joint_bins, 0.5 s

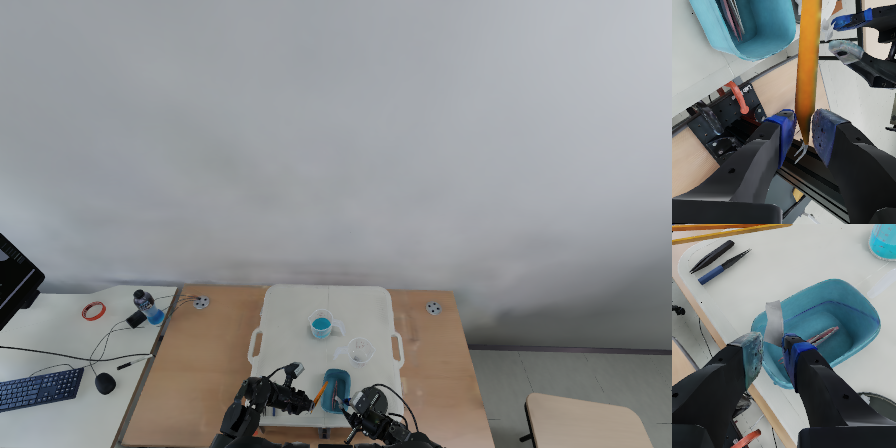R joints 2 49 -58 97 30 3 6, 216 -38 136, 53 72 -46, 79 -61 -5, 11. L joints 1 -31 12 102 -73 -6 77, 199 58 172, 2 -72 -69, -34 -66 67, 11. Camera -88 14 1238, 70 -1 -72, 1 -100 3

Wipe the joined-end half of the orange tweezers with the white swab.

126 125 131 156 107 137 120 0 126 121 136 130 123 132 120 0
